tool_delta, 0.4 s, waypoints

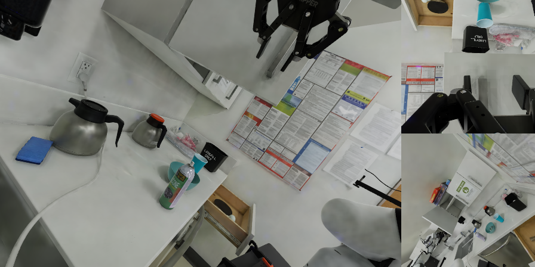R 72 -151 335, 24 55 80, -96 0 29, 50. Camera 381, 9 15 98, 85 -53 0

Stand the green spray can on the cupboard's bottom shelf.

R571498551490490497538
